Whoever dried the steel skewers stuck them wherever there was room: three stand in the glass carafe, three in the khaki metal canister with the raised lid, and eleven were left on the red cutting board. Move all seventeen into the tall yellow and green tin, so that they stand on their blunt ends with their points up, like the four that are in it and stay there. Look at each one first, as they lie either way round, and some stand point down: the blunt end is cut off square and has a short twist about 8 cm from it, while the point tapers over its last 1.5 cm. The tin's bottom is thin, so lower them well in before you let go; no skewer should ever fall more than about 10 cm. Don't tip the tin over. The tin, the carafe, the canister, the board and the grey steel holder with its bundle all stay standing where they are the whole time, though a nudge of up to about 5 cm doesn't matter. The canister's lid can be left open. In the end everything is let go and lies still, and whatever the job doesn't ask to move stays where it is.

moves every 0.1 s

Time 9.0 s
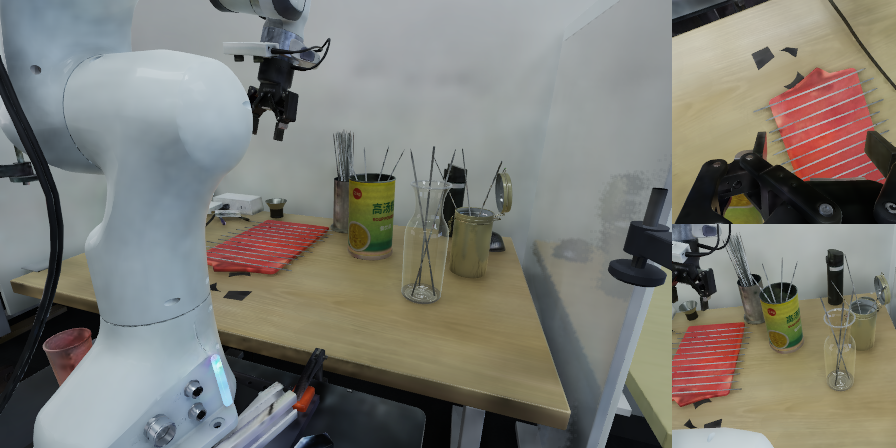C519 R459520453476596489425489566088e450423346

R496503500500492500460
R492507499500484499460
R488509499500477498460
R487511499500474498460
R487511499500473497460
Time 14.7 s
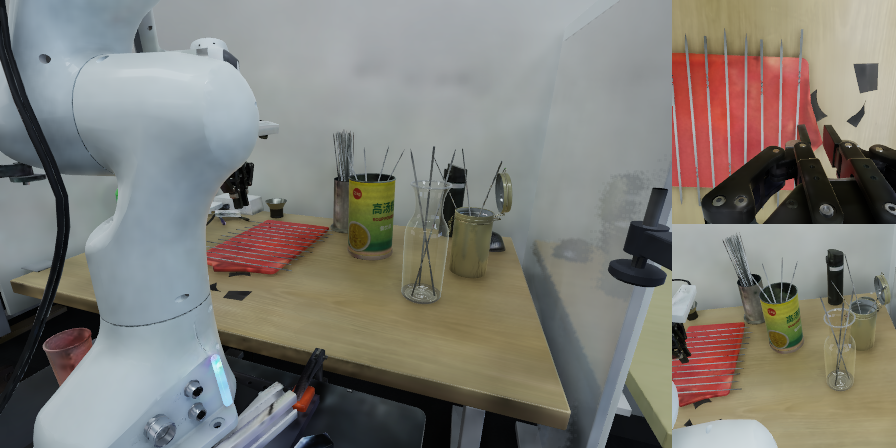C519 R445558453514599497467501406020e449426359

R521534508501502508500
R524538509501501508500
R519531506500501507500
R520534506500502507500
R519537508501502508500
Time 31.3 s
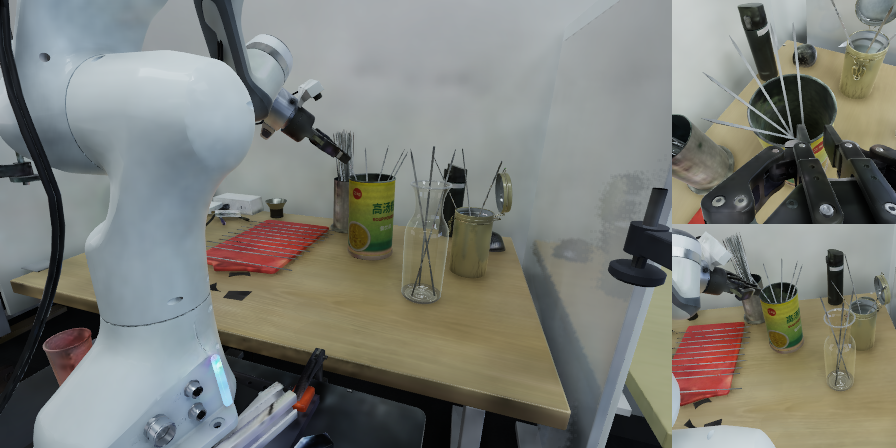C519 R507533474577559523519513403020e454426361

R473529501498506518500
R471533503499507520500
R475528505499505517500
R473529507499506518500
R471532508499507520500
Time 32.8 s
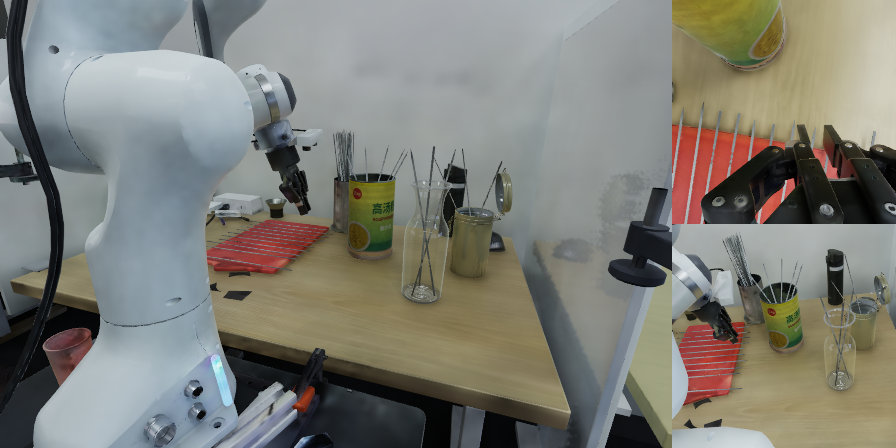C519 R481566468533594501479509403020e459432374

R476527514502506519500
R474529513502507520500
R479523514502506517500
R480527514502507519500
R481529515503507520500
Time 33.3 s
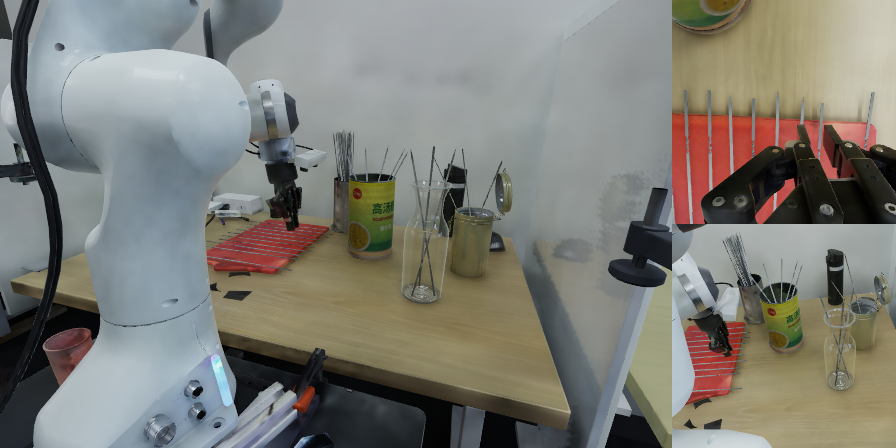C519 R472577466514599497467502406020e463435379

R484525515503506517500
R489524516503503512500
R492522517504501508500
R493519518504500506500
R494516517504500505500
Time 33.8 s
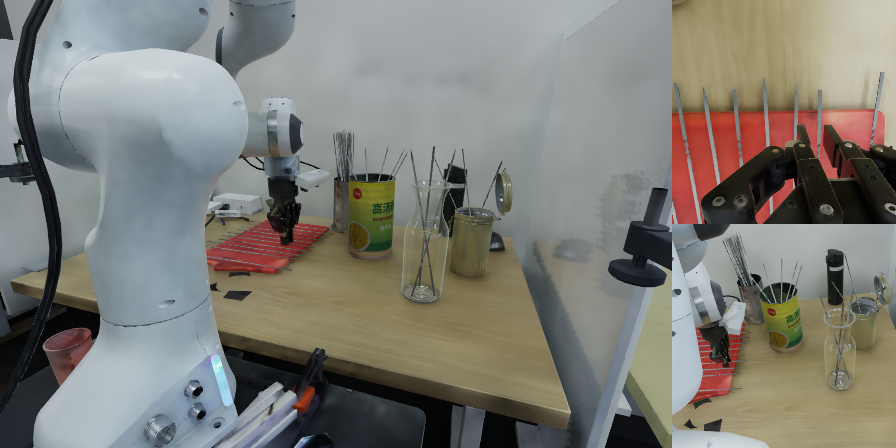C519 R468587466503600496463498407020e467440384

R496513517504500504500
R498510517504500503500
R499509517504500503500
R500508517504500502500
R500508516504500502500
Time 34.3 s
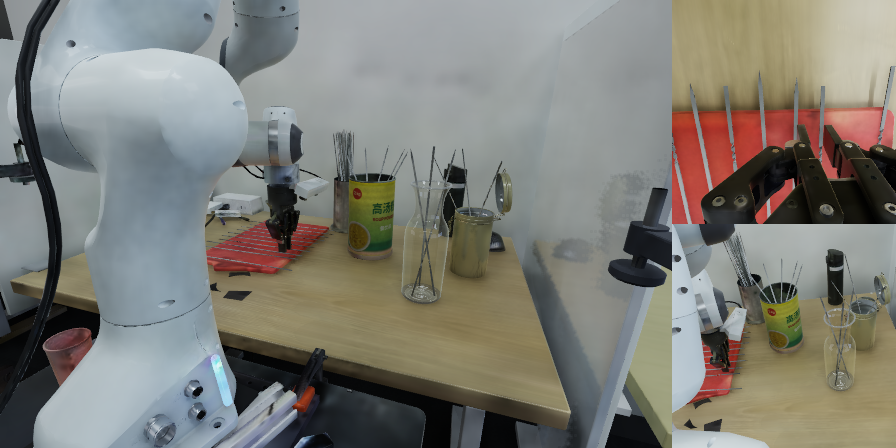C519 R467591466501600496463497407020e468442387

R501507516504500502500
R502505516504500501500
R503502516504500501500
R503500516504500501500
R503499516504500501500
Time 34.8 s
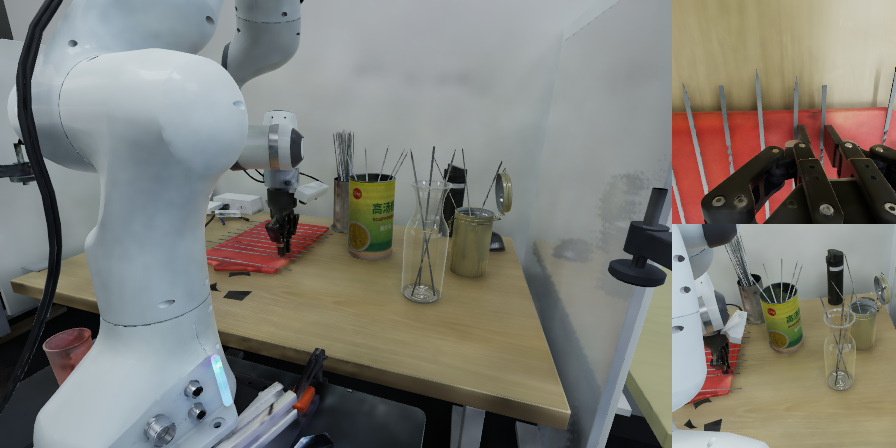C519 R466593466500600496463496407020e469444388

R503498516504500501500
R503498516504500501500
R503499513504500500500
R502500508
R501501504
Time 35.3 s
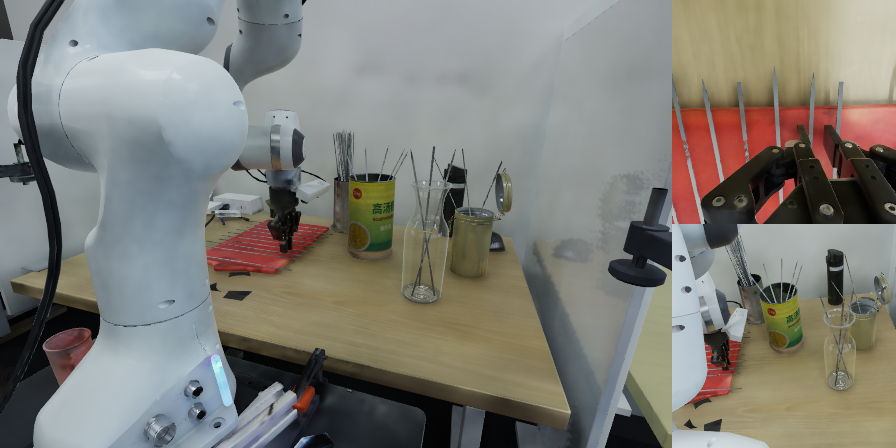C519 R467593470500600500462500408020e470444389

hold
hold
hold
hold
hold
hold
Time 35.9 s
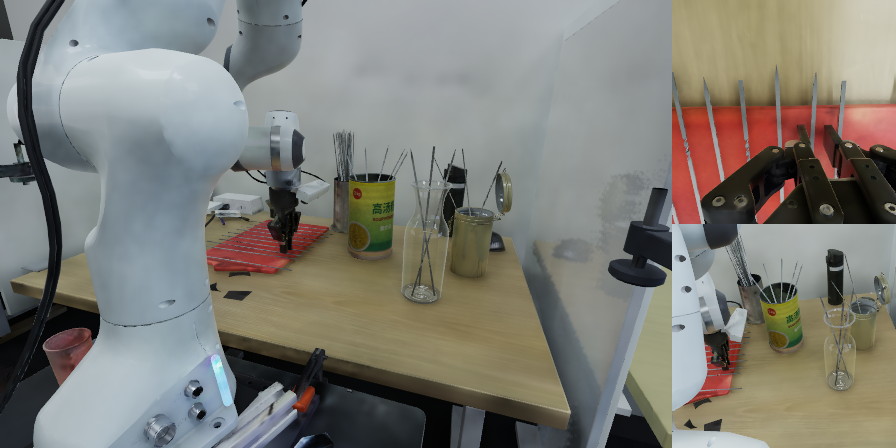C519 R467593470500600500462500407020e469445389

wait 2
R500502499
R500505499
R500505499
R500507498
R500508499
R500508499
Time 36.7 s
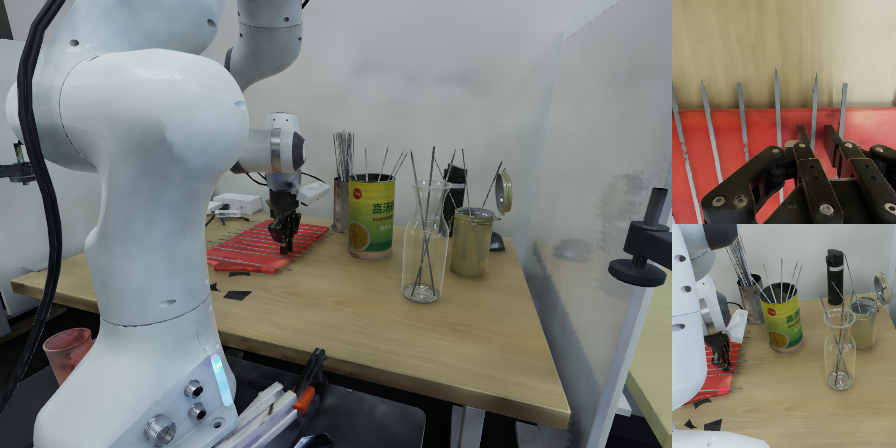C519 R467595470500600500463500407020e469445390

R499508499
R499506500
R499504500
R499503500
R499503500
R499503500
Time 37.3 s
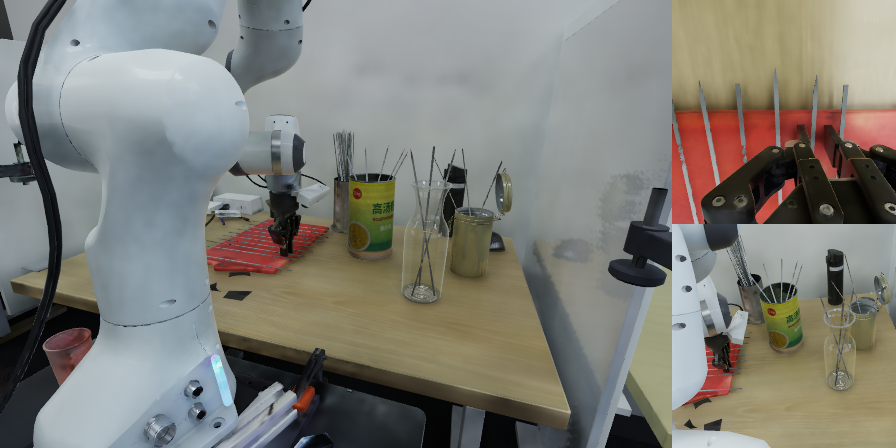C519 R467596470500600500463500407020e470446390

R499503500
R499503500
R499503500
R499503500
R499503500
R499503500
R499503500
R499503500
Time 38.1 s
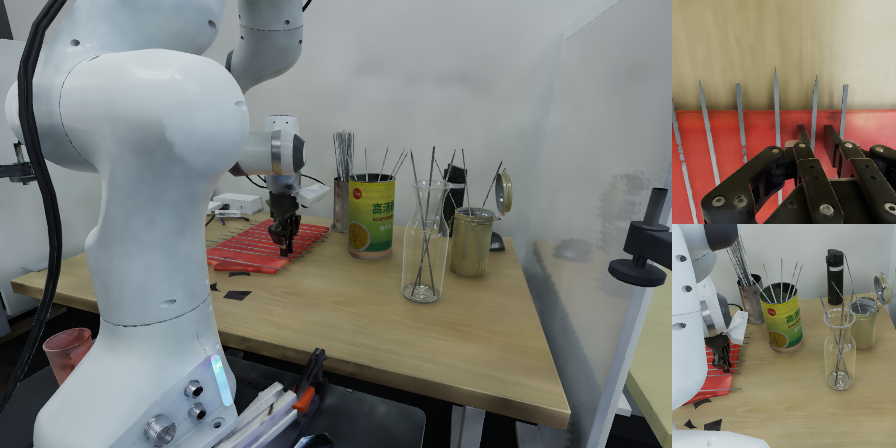C519 R467596470500600500463500407020e470446391

R499503500500501501480
R499503500500501501480
R499496500500501501483
R499488500499501501492
R499472500
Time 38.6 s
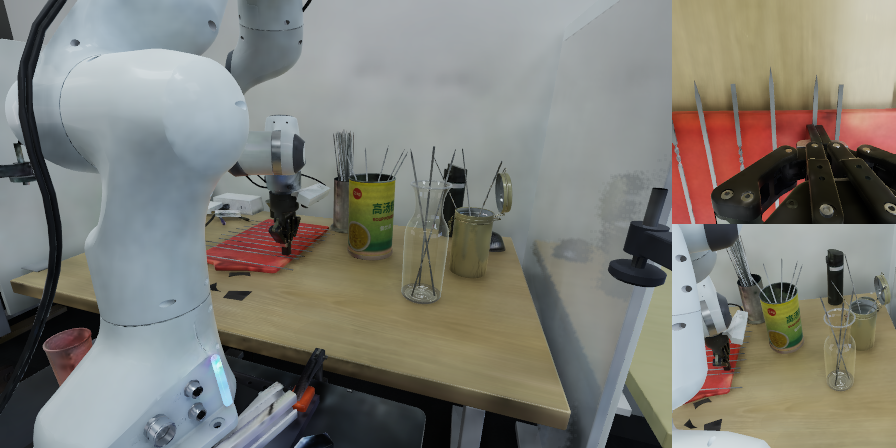C519 R467595470500600501463501407003e469445390

R499455499
R500458496
R501465493
R501476491
R499485489
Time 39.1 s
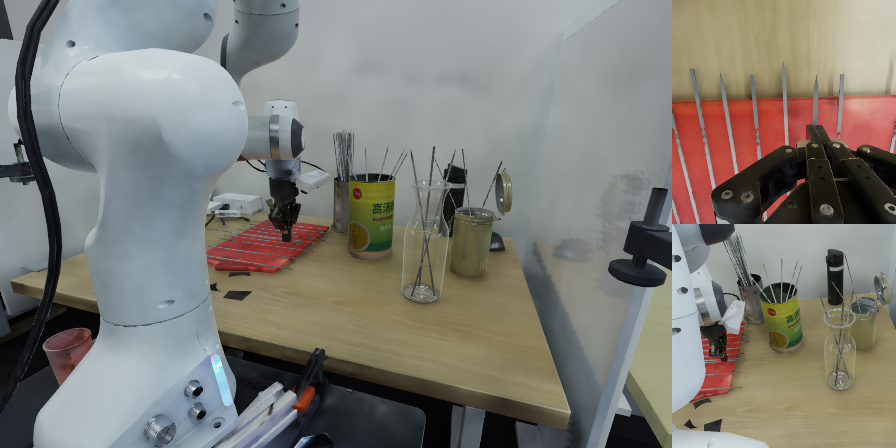C519 R467587473501600501462502408003e468442386

R499489488
R499490489
R500492492
R500494495
R500497497
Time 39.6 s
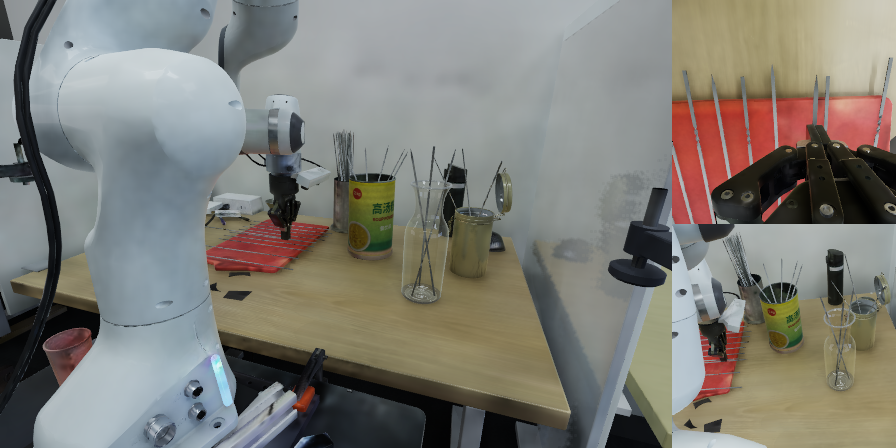C519 R467584470500600499462499407003e468440384

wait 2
R500502502
R500502502
R500502503
R500502503
R500502503
R500502503
R500502503
R507478503501497494497
R514454503500495488497
R520432502500492483497
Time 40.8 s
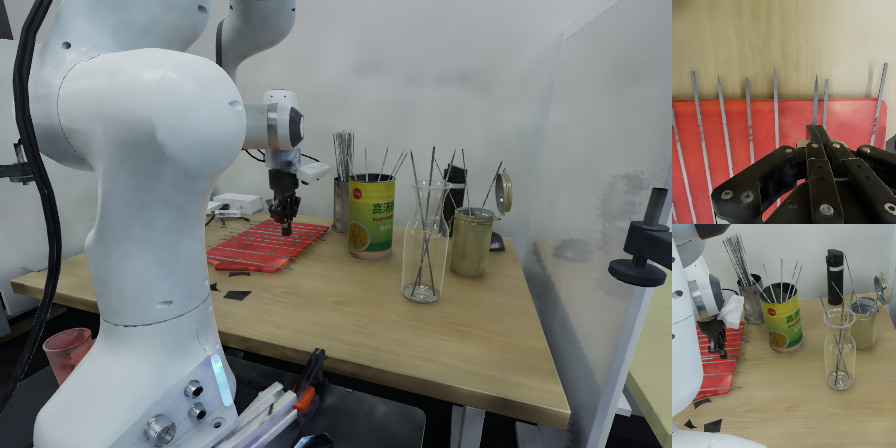C519 R469580470503600499465501406003e466438381

R524416501500492479497
R525410499500492477497
R526410497500493477497
R526413496500493477497
R527415497501493477497
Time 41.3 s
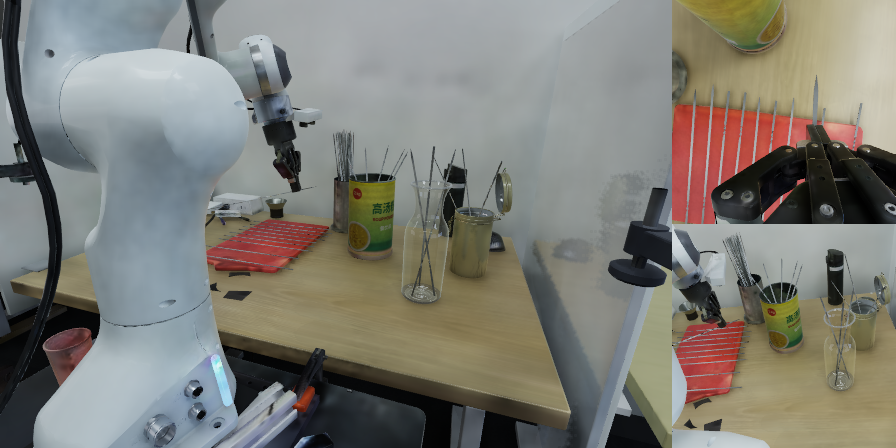C519 R477549471528596500478507403003e456428366

R527417498501493478497
R527417499501493478497
R527417500500493478497
R528416501500492478497
R530417502500491477497
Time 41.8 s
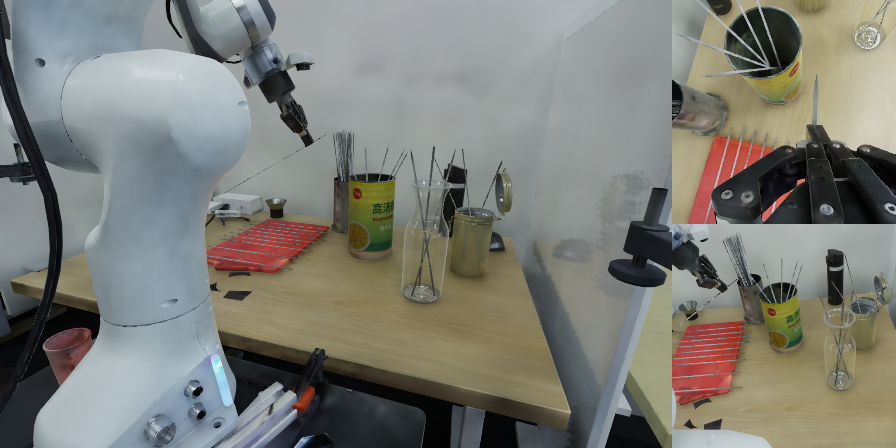C519 R486519471552586505490511401003e450425354

R531418504500491477497
R535420505500490476497
R537421507499490475497
R541425510499490474497
R545428512500490474497
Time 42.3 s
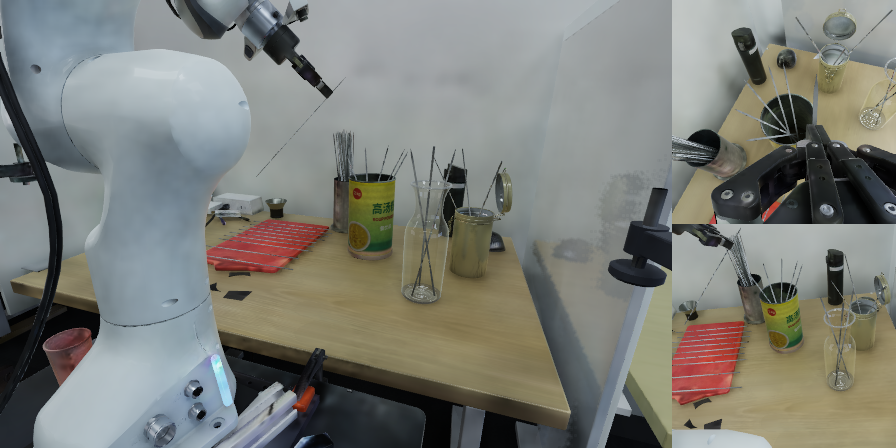C519 R499491473574566512507511401003e447423347

R553434515500491476497
R559438517500491477497
R557449519500492481497
R552460521500492484497
R547469522501493486497
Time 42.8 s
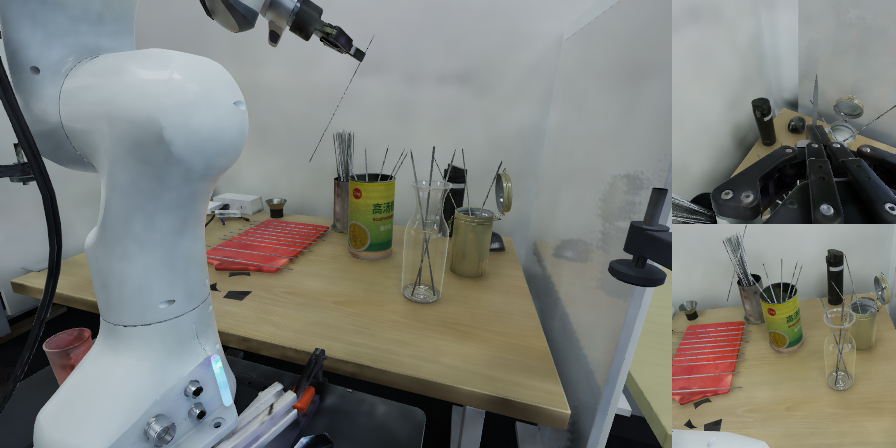C519 R519472476587546519518506402003e448423347

R535478521501494489497
R535484523501494490497
R538487526501493489497
R544487528501493488497
R538490525501494490497
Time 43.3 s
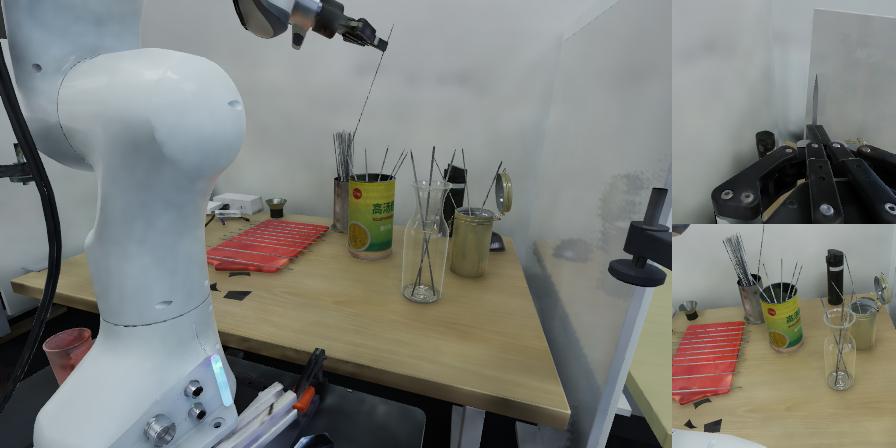C519 R532467481591534524525501403003e451424350

R531507523502495492497
R524522521503495493497
R521532520503495493497
R512541515503496495497
R503546509503497497497
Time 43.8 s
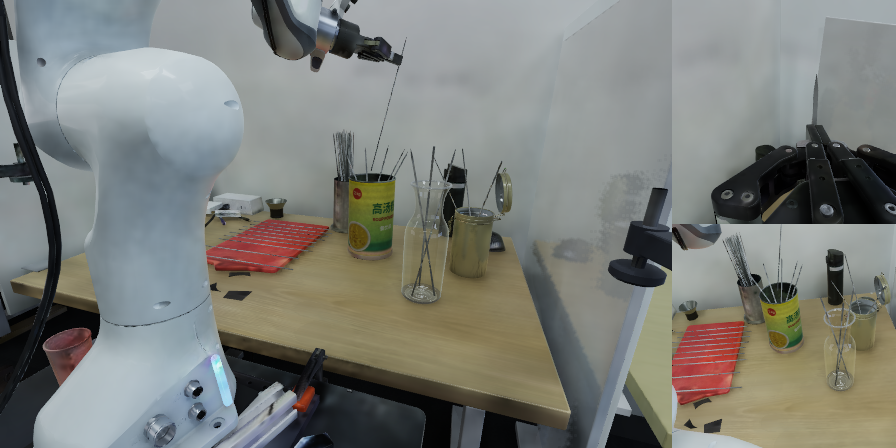C519 R541476485593526527528498404003e456425356

R496548505503498499497
R493536503503498499497
R490535502503498499497
R489536502503498499497
R488542501503499499497
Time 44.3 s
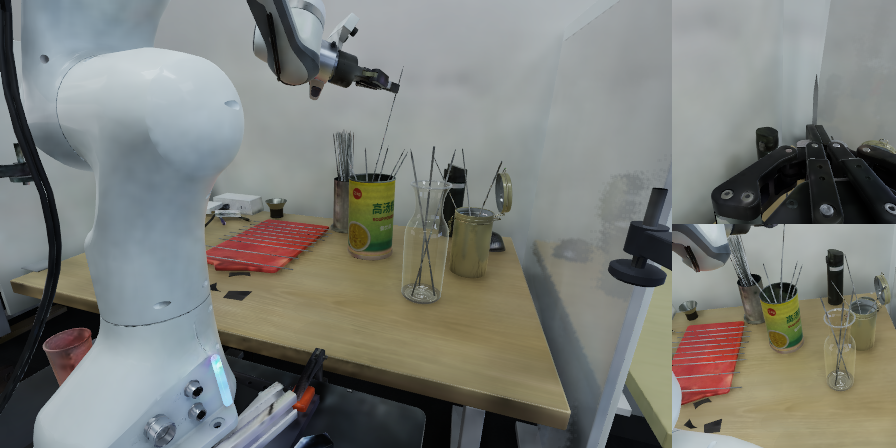C519 R539491485592527528530498405003e458426360

R490535501503499498497
R490536501503499498497
R489538501503499498497
R489540501503500498497
R490534501503500498497
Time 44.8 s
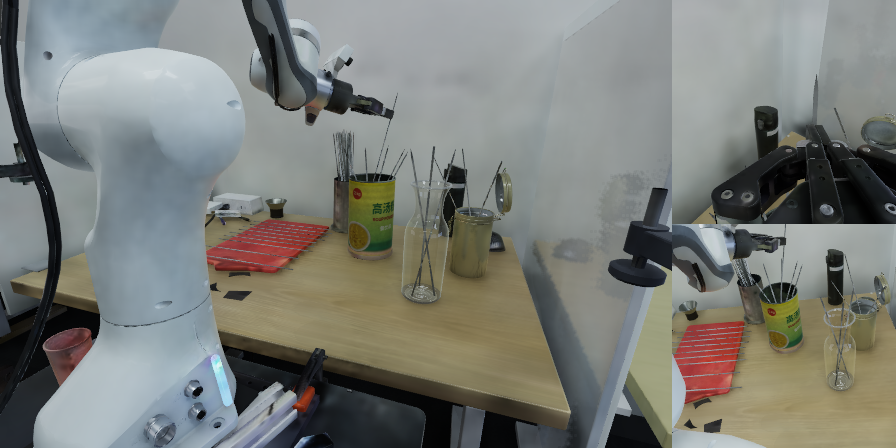C519 R536507484592527528530498405003e460428365

R491531502503499498497
R492526503503499498497
R493522503504499498497
R493518503504499498497
R493515503503499498497
